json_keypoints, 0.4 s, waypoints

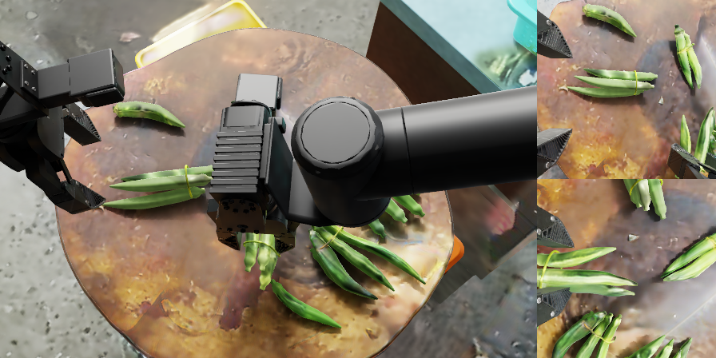R 382 -34 214, 0 -2 -100, -31 -95 2, 45. L 494 153 271, -1 -26 -97, -100 4 0, 80. Camera 148 11 957, 39 -9 -92, -21 -98 0
{"right": {"points": [382.5, -30.8, 333.5, 392.4, -2.6, 212.8, 372.4, -64.8, 214.3]}, "left": {"points": [495.0, 184.2, 386.7, 444.1, 154.9, 270.7, 543.8, 150.7, 270.9]}}

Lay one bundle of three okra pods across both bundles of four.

{"right": {"points": [404.6, -115.3, 346.7, 418.6, -103.3, 224.5, 381.7, -148.6, 229.9]}, "left": {"points": [495.0, 184.1, 386.7, 444.5, 154.8, 270.8, 543.3, 150.7, 270.9]}}
